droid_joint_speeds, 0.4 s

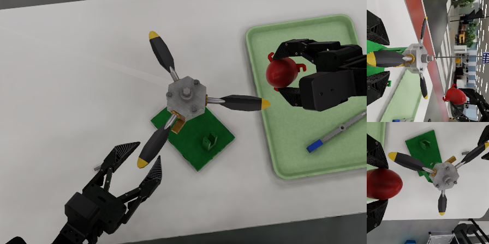R joints -51 -69 53 -130 -11 35 52, 470 -151 261, 37 49 -79, 87 12 49, 52. L joints 22 70 -31 -133 39 -6 14, 369 100 172, 74 -62 -26, -64 -77 0, 45. Camera 151 55 1082, 28 -3 -96, -10 -99 0

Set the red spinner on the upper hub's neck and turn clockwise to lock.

[0.16, 0.25, -0.32, -0.16, -0.64, 0.70, -0.54, 0.58, 0.00, 0.00, 0.00, 0.00, 0.00, 0.00, 0.00, 0.51]
